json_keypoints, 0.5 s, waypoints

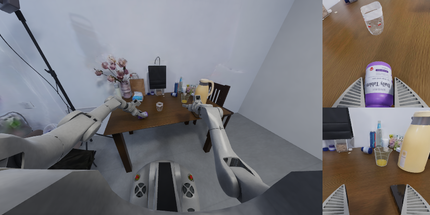R 522 -247 157, 92 -2 -39, -2 -100 1, 119. L 527 213 43, 54 -42 -73, -77 -60 -22, 60. Base. Camera -239 26 575, 86 0 -50, 0 -100 0
{"right": {"points": [411.8, -244.0, 204.0, 523.7, -177.3, 156.6, 520.5, -316.5, 157.4]}, "left": {"points": [461.9, 264.1, 130.0, 496.0, 189.1, 33.9, 557.5, 237.6, 51.4]}, "base": [0.0, 0.0, 0.000]}

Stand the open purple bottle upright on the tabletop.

{"right": {"points": [411.8, -244.0, 204.1, 523.7, -177.3, 156.6, 520.5, -316.5, 157.4]}, "left": {"points": [475.3, 232.8, 184.4, 502.8, 192.9, 68.8, 566.0, 203.0, 103.2]}, "base": [-0.2, -0.1, 0.001]}
